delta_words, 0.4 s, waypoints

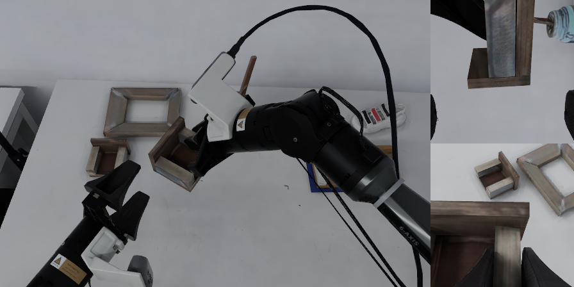R -29 493 343, -59 71 39, 53 -3 85, 16. L -120 503 264, 50 3 87, -1 100 -2, 84. Camera 762, 0 83 56, 100 0 0

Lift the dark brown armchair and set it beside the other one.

R down 1 tipaway 0 close 15 L right 13 up 12 away 15 tipaway 4 cw 1 tipright 1
